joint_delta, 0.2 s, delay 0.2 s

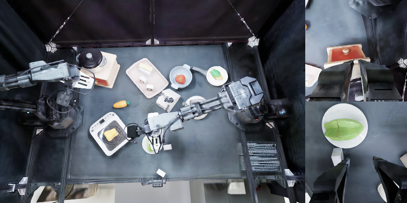R joints 13 29 -18 -1 82 11, -116 -7 88, 3 -8 -100, 100 5 2, 39. L joints 14 -35 39 17 90 120, 110 328 198, 27 14 -95, 27 94 21, 6. Camera -275 18 974, 34 -1 -94, -3 -100 0

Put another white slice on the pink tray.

R556431605501439531499 L500500500500500500501
